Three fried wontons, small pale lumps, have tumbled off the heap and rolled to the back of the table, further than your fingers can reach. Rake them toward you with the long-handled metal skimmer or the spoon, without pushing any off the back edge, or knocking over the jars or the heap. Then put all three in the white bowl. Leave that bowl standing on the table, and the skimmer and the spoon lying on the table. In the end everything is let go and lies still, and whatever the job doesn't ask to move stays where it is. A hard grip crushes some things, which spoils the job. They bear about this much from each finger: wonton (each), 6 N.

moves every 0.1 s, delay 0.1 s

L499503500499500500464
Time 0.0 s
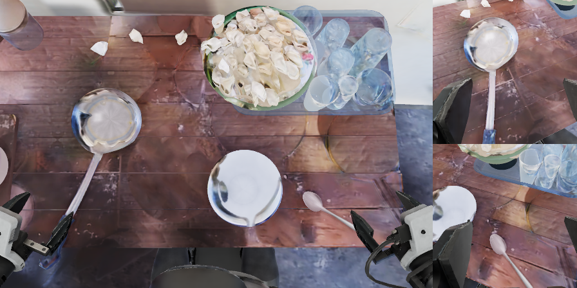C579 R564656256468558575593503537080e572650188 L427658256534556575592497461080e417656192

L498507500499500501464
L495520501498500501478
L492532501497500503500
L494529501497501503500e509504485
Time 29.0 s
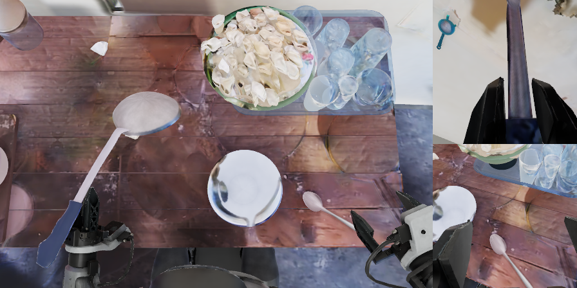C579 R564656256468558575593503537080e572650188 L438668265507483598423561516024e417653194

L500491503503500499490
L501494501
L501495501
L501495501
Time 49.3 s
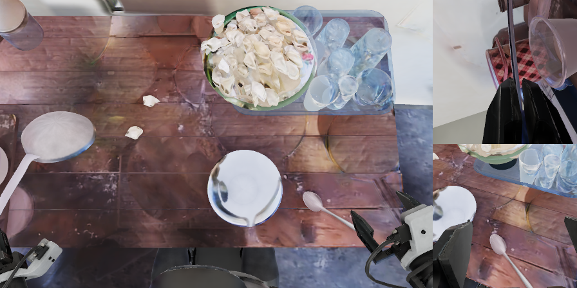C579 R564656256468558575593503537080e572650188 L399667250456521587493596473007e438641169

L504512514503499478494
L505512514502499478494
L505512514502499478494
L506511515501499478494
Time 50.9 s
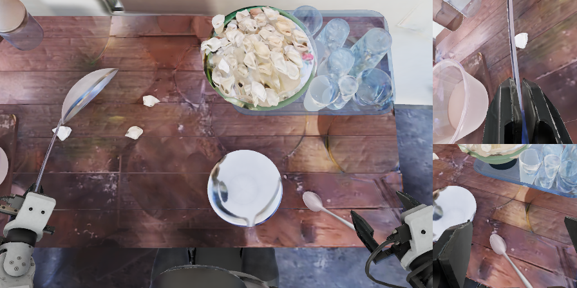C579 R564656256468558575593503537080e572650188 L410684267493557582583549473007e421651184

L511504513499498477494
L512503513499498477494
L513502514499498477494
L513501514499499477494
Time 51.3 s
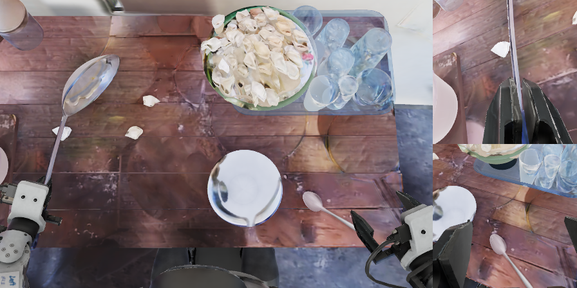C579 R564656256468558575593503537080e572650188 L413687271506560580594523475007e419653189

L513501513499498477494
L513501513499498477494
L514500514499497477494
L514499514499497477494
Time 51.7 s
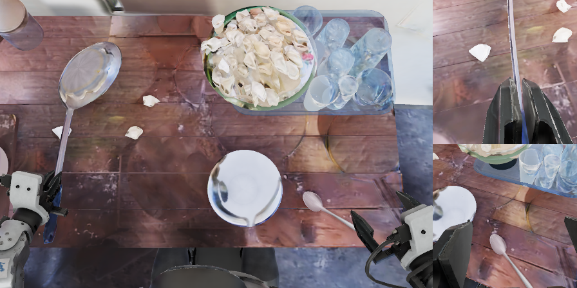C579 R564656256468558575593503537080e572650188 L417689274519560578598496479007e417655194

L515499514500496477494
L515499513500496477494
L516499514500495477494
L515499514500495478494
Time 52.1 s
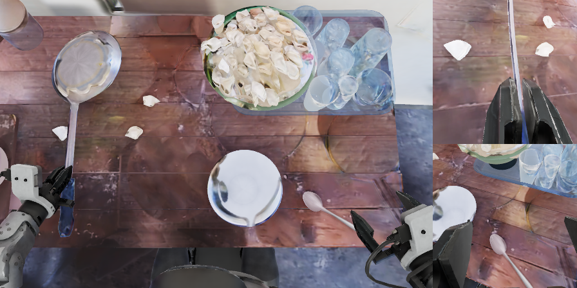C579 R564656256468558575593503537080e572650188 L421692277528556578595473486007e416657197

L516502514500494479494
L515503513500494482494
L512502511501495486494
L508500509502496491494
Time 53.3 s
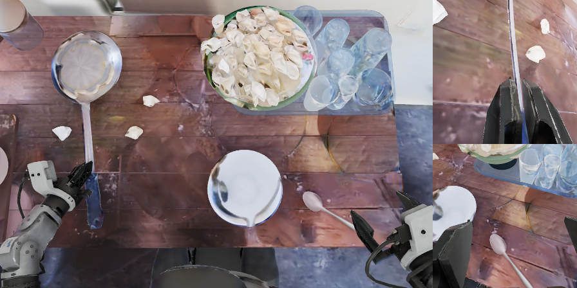C579 R564656256468558575593503537080e572650188 L428702280532553578584446502007e417666200

L501489508505501500494
L501488508505501500494
L501488508505501500494
L501488508505501500494
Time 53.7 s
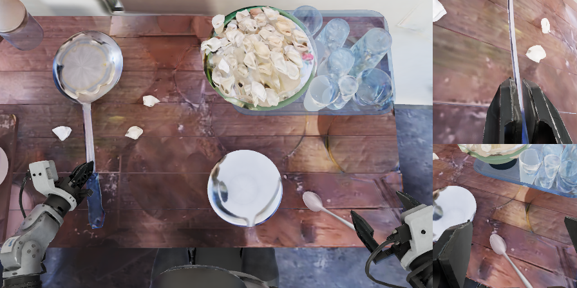C579 R564656256468558575593503537080e572650188 L428702280532553579584446502007e417666201

L501490506504501500494
L501493504
L500495503
L501497502
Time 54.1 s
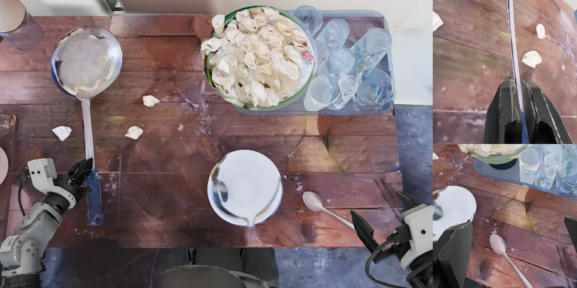C579 R564656256468558575593503537080e572650188 L428700282533550580584446499007e417666201

hold
hold
hold
L500505500499501499494
L500510501498503499494
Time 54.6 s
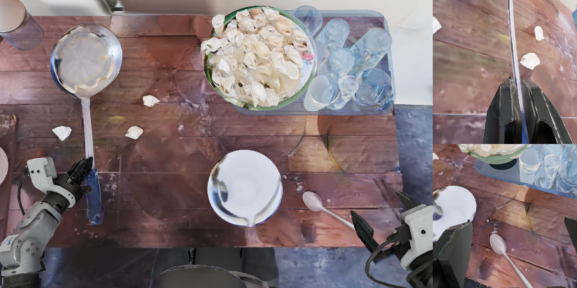C579 R564656256468558575593503537080e572650188 L428699282533549580584446499007e417666202

L499519501496505499494
L498527499494505500494
L498528498494505500494
L499527497495504501494
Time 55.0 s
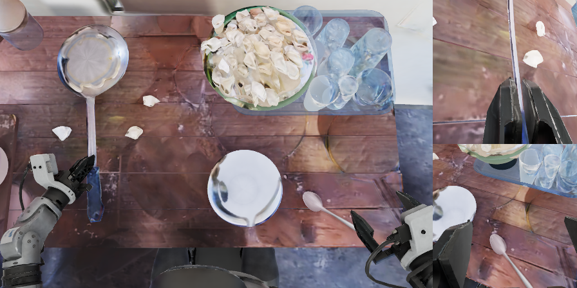C579 R564656256468558575593503537080e572650188 L429704284538550577582444496007e417667205

L499521498497503501494
L499517498
L499513498
L499511498
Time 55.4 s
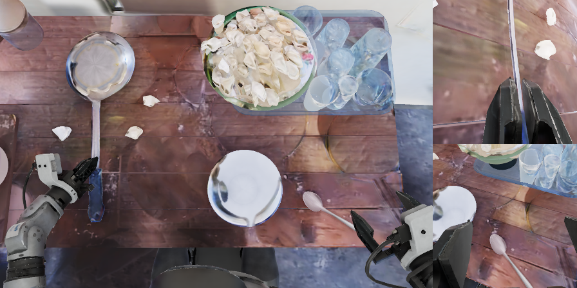C579 R564656256468558575593503537080e572650188 L428710283541552575582444495006e417669207

L500507498500502504515
L501504498502504507515
L501503498503507512526
L501504496503509516517
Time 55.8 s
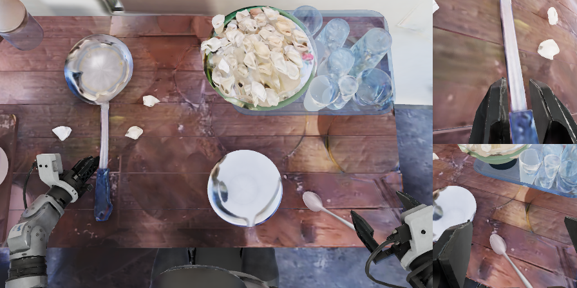C579 R564656256468558575593503537080e572650188 L428709284540551576585449489027e417669207

L501505495502508518523
L501505495503507519515
L500503496503506519514
L499500497503506519507
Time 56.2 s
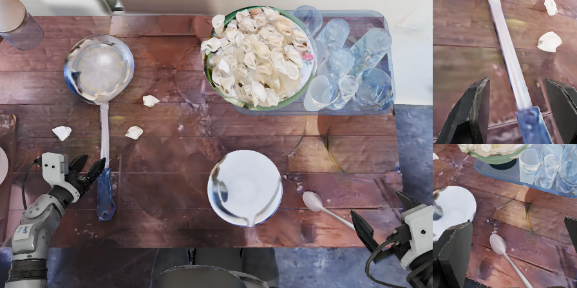C579 R564656256468558575593503537080e572650188 L428709284537554576592466480051e417667206

L498492497502505518500
L497484498502503517500
L496484499500499511500
L496488500499496506500
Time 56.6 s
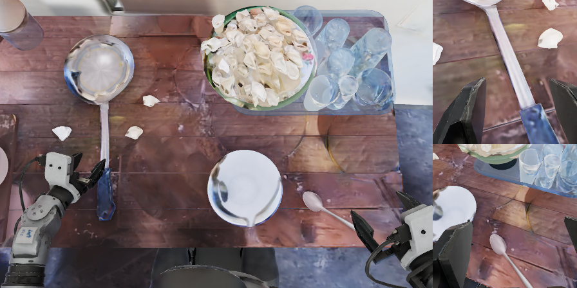C579 R564656256468558575593503537080e572650188 L428704284529557577596487473055e416664205

L492489504498488502500e501502500
L488488507497483501500e501505504
L485490510496480501500
L483495510495479501500
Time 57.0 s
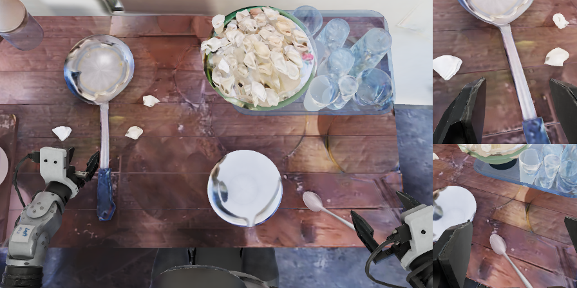C579 R564656256468558575593503537080e572650188 L425698288515557581599488490055e415664206

L482501509495478501500
L482505508494477501500
L481511506493477501500
L482513505493477502500
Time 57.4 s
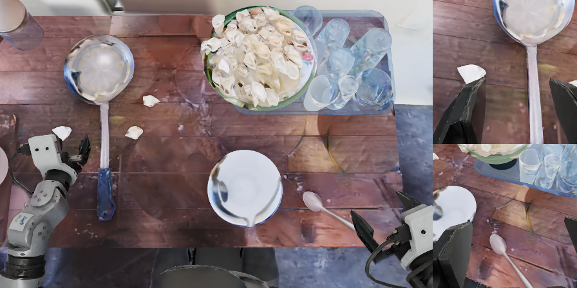C579 R564656256468558575593503537080e572650188 L420695293495558581598489513055e416666211

L482516503492478502500
L483516503492478502500
L483517502492478502500
L484518501492479502500
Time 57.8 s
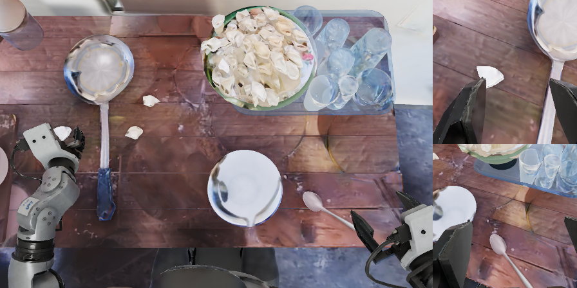C579 R564656256468558575593503537080e572650188 L414697296474562574591491540055e418670218

L489515499493486502500e510514514
L491514498494488502500e511514512
L491513498494488503500
L488508500495487504500
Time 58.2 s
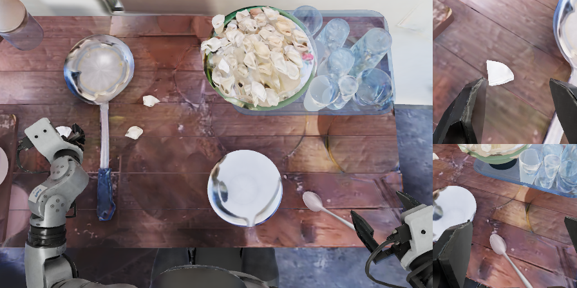C579 R564656256468558575593503537080e572650188 L412701297462566565582492557055e421675223

L492508499496491504500
L495509498496492503500
L496509499496492503500
L496509500495491502500
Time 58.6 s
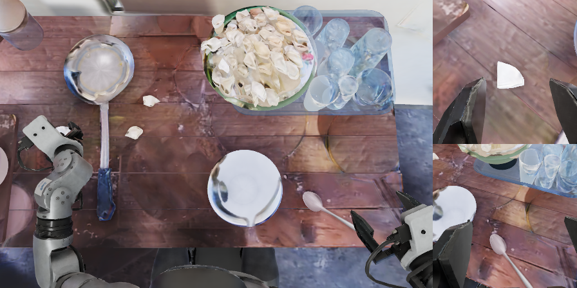C579 R564656256468558575593503537080e572650188 L409703298453567557574495567055e424677227

L496509499495490503500
L497507498496493503500
L499504498497497503500
L500502499498500503500
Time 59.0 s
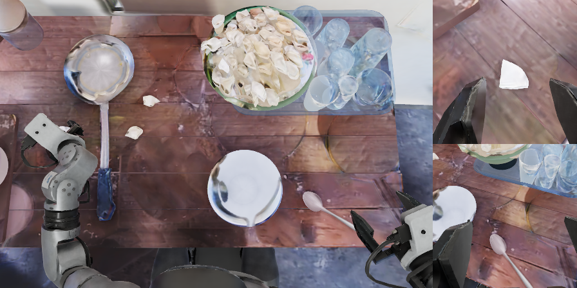C579 R564656256468558575593503537080e572650188 L408705298447569550566497575055e426678230

L501502500498501503500
L501501500498502503500
L502501500498502503500
hold
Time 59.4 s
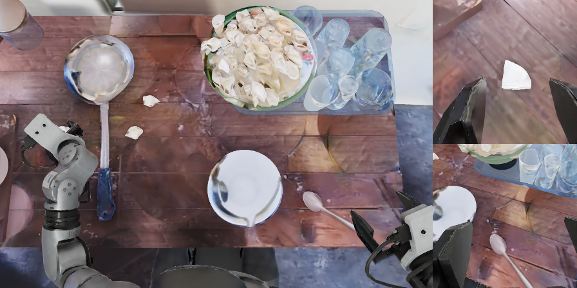C579 R564656256468558575593503537080e572650188 L408706297446569549567499575055e426678230

hold
hold
hold
hold
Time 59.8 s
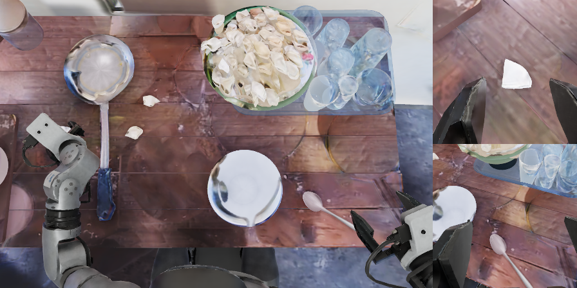C579 R564656256468558575593503537080e572650188 L408705297446568549567500574055e426678230

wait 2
L498506502
L497512503
L495517503
L494517503501498500500
L494517503
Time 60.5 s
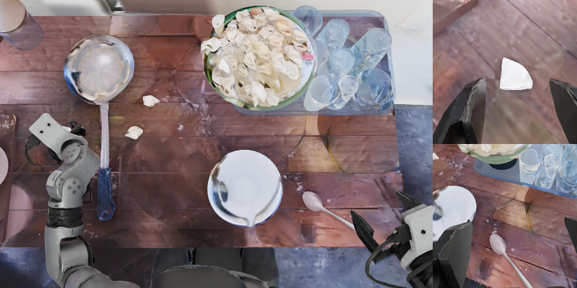C579 R564656256468558575593503537080e572650188 L408709298446568549567500574055e427679230

L494517503
L496514502
L497511501
L498507500
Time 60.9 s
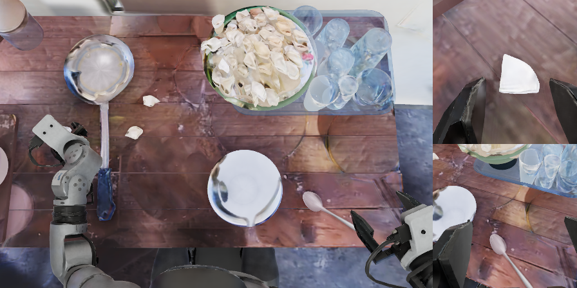C579 R564656256468558575593503537080e572650188 L406715299445568549567500575055e428680231

L498505500
L500504500
L500504499
L501504498499500500478
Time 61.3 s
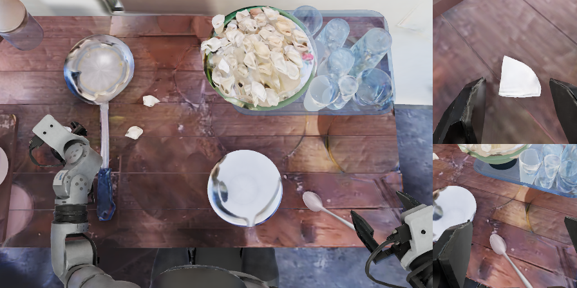C579 R564656256468558575593503537080e572650188 L406715300445567550566499575055e429681231

L501504498499500500477
L501504498499500500487
L501504498
L501504498
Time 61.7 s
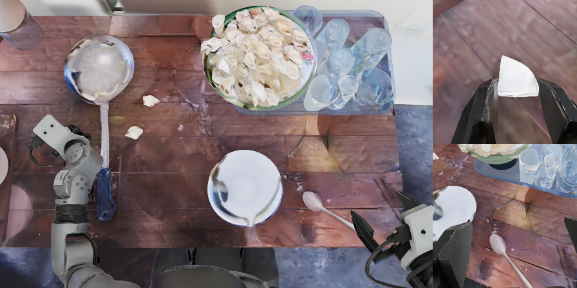C579 R564656256468558575593503537080e572650188 L406715300444567550566499575035e429681231

L500504498
L501496498
L501489498
L501474498
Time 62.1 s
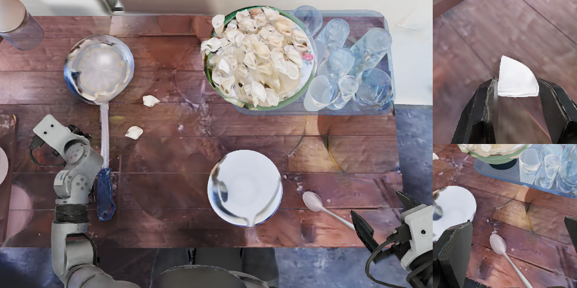C579 R564656256468558575593503537080e572650188 L406715300445567549566500575035e429680231

L498460500
L498466502
L500480504
L499489503
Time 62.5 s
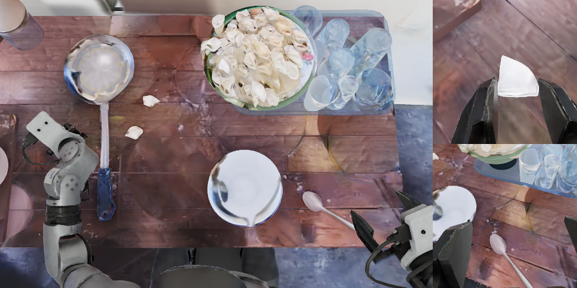C579 R564656256468558575593503537080e572650188 L406708298445568548567502574035e427678231

L498490504
L498490504
L497490504
L498493502
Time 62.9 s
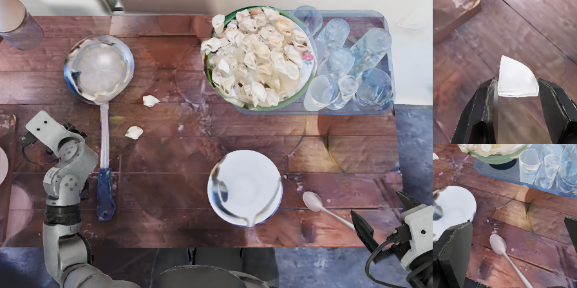C579 R564656256468558575593503537080e572650188 L406706299445568548567501575035e427678232

L499495501
L499497501
hold
hold
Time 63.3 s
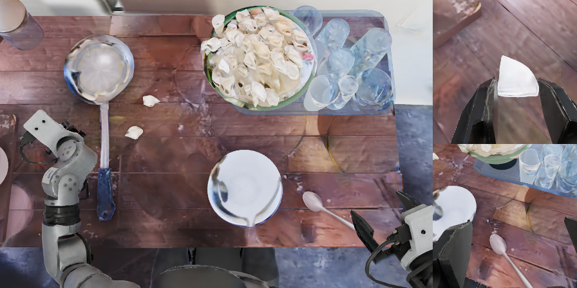C579 R564656256468558575593503537080e572650188 L406705299445567549567500575035e426678232

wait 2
L500500500500503500500
L501499500500505501500
L508497499500511502500
L516496498500516502500
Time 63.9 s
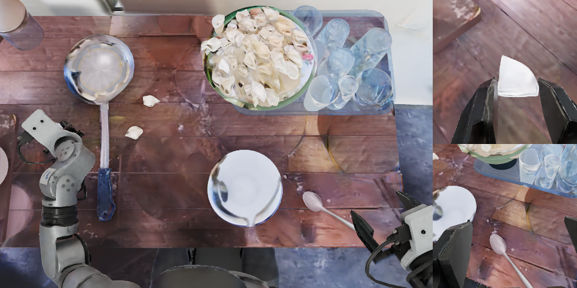C579 R564656256468558575593503537080e572650188 L406704299446566552570501571035e425677230

L525494496500521503500
L532493496501522502500
L537492496502523502500
L540491495502523502500
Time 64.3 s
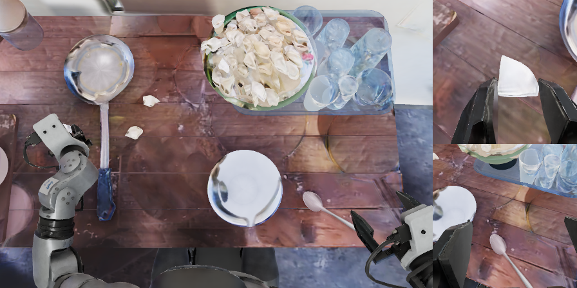C579 R564656256468558575593503537080e572650188 L415702298459564565586502552035e422676226

L542491494501522502500
L543492493501522502500
L529496494500515501500
L529498492500514501500
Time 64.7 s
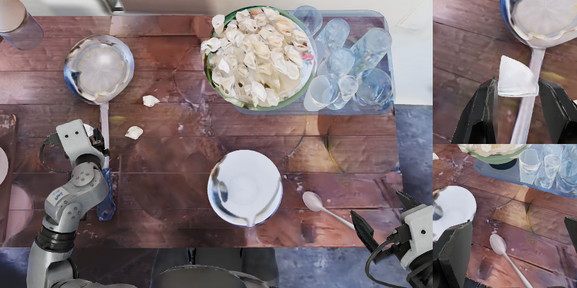C579 R564656256468558575593503537080e572650188 L429698297475561575596503529035e421675223

L534498491500516501500e502504497
L529499492499514501500
L530499492499515501500
L533498492500516501500
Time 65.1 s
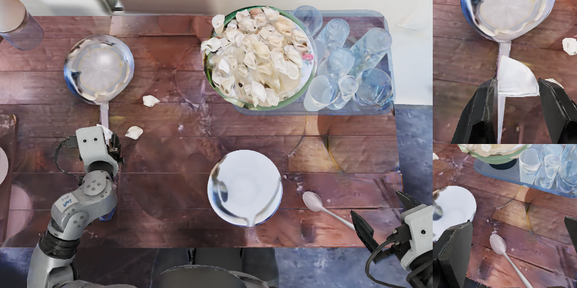C579 R564656256468558575593503537080e572650188 L438696295486560578599504515035e421675222

L529498493500514501500
L532499492500515501500
L536498491499517501500
L531499491499514501500
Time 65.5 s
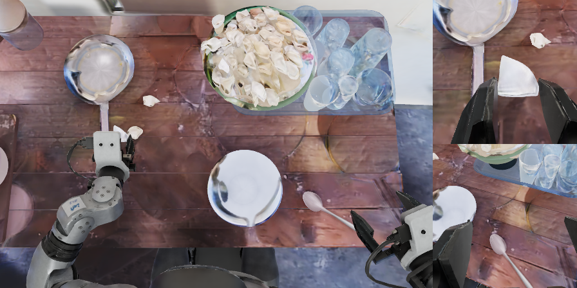C579 R564656256468558575593503537080e572650188 L448694293499559581600506497035e421675223

L532501490498515501500
L536501489498517501500
L531501491498514500500e506506508
L533503489498515500500e508507509
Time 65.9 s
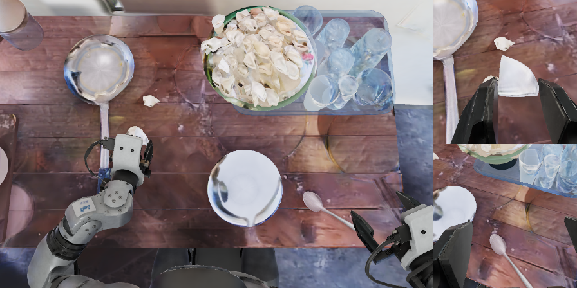C579 R564656256468558575593503537080e572650188 L459692291514558580597507479035e422674226

L536502488498517500500
L530501490498514501500
L532503488497515501500
L536504487497517501500
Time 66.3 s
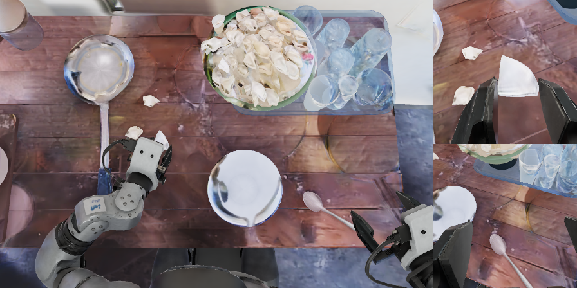C579 R564656256468558575593503537080e572650188 L470690289527558577592508462035e424675231

L530504489497514500500
L531505488497515501500
L535504486496518501500
L528504489497514501500
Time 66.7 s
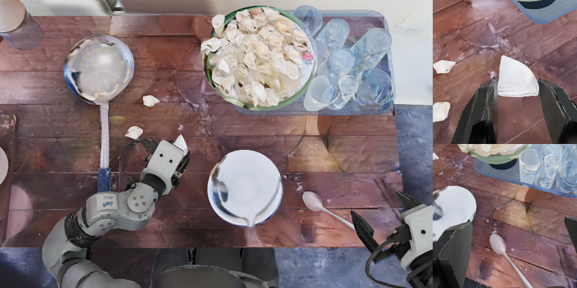C579 R564656256468558575593503537080e572650188 L481689286540558571584508446035e427675236

L528507487495515501500
L534506486495518502500
L527505490497514501500
L526508488496514502500
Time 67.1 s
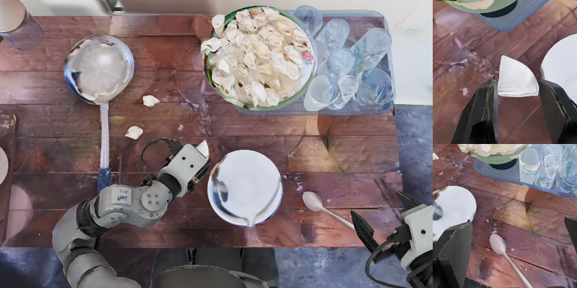C579 R564656256468558575593503537080e572650188 L492689282553559561571508430035e432675242

L530508487496517503500
L535508486495521504500
L533511485495521505500
L530514485494521506500
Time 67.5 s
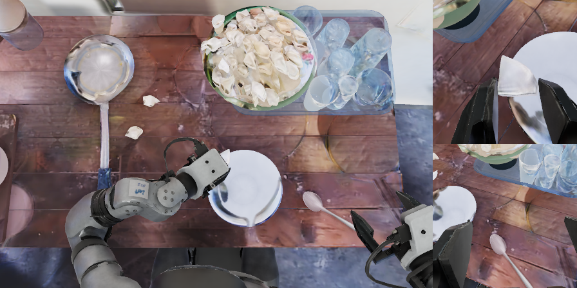C579 R564656256468558575593503537080e572650188 L505690277564563543551507415035e438673249

L528515485495521507500e516487517
L523520486494520509500e513485516
L520523486494519509500
L514531487494518510500
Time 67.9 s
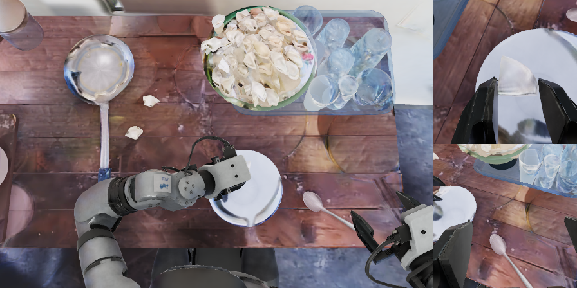C579 R564656256468558575593503537080e572650188 L513695272566571523528505404035e443669255

L509535489495518511500
L504533493496513510500
L502529495497509508500
L501522497499506505500
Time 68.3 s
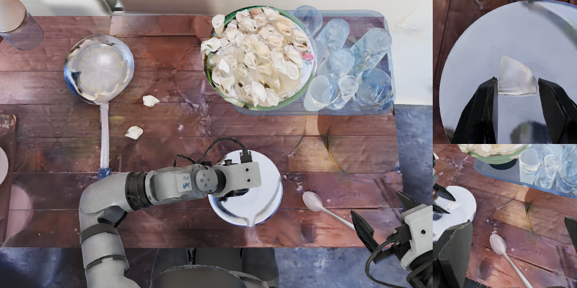C579 R564656256468558575593503537080e572650188 L515705270561579509512502401035e446667257

L502515499500504503500
L503507500500502501512
L503501500500501500512
L503492500500501499507
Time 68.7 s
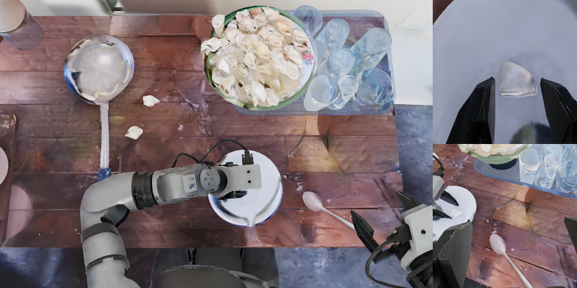C579 R564656256468558575593503537080e572650188 L514710269558581505508501400045e447667257

L503484500
L497467503500500496500
L491454505499499494500
L477454511498498492500
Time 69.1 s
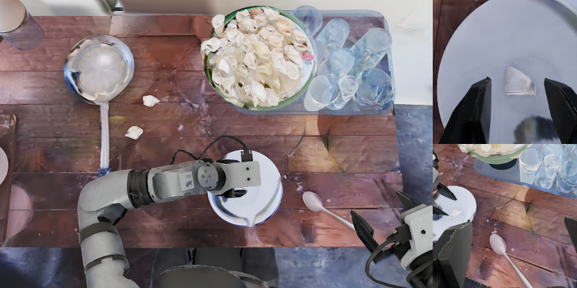C579 R564656256468558575593503537080e572650188 L512701272560580507509502400046e443663257

L467460514498497491500
L464475516499496492509
L470484514500498493509
L470492515501498494505
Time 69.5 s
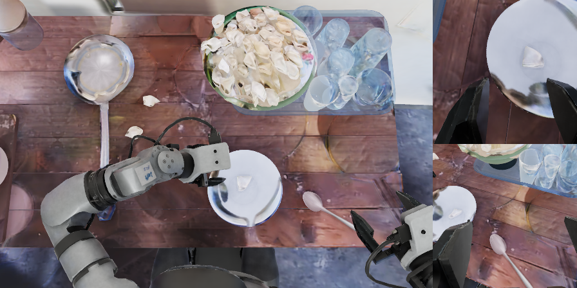C579 R564656256468558575593503537080e572650188 L499691276565576508515499401052e433657253

L482494511501499496500
L481498512501498496500e489504487
L475501514501496496500e488505485
L465503519502494497500
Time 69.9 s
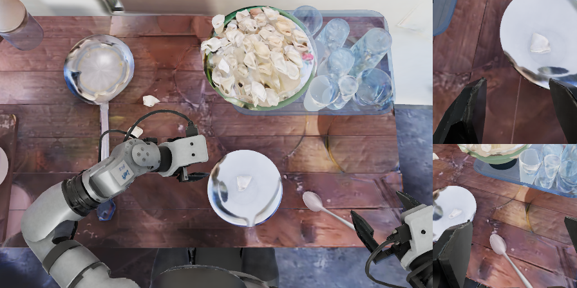C579 R564656256468558575593503537080e572650188 L489692280568573510518497402054e426656247

L478498515503496498500
L479501514502497497500
L473505515501496497500
L464508519501494498500
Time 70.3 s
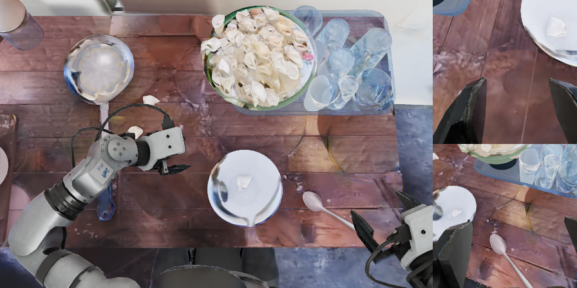C579 R564656256468558575593503537080e572650188 L481693284569572514522497402054e422656242

L478503513502496498500
L477504513502496498500
L472507514502495498500
L463511518502493498500
